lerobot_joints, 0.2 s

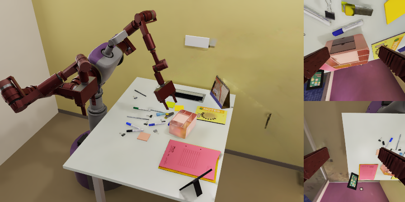R joints 118 25 -43 -113 137 116 -135, 182 -473 417, 0 1 -100, -1 100 1, 92. L joints 111 -106 -107 -95 54 -11 -51, 493 93 144, 47 -7 -88, 35 93 12, 92. Camera 918 -1470 1279, -29 77 -56, 94 35 0
{"right_j1.pos": 118.3, "right_j2.pos": 25.5, "right_j3.pos": -42.7, "right_j4.pos": -112.7, "right_j5.pos": 137.0, "right_j6.pos": 116.0, "right_j7.pos": -134.6, "right_grip.pos": 100, "left_j1.pos": 110.6, "left_j2.pos": -106.4, "left_j3.pos": -106.5, "left_j4.pos": -94.6, "left_j5.pos": 53.7, "left_j6.pos": -11.2, "left_j7.pos": -50.8, "left_grip.pos": 100}

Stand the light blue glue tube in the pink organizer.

{"right_j1.pos": 118.3, "right_j2.pos": 25.5, "right_j3.pos": -42.7, "right_j4.pos": -112.7, "right_j5.pos": 137.0, "right_j6.pos": 116.0, "right_j7.pos": -134.6, "right_grip.pos": 100, "left_j1.pos": 112.7, "left_j2.pos": -108.2, "left_j3.pos": -106.3, "left_j4.pos": -94.2, "left_j5.pos": 42.9, "left_j6.pos": -16.2, "left_j7.pos": -60.6, "left_grip.pos": 100}
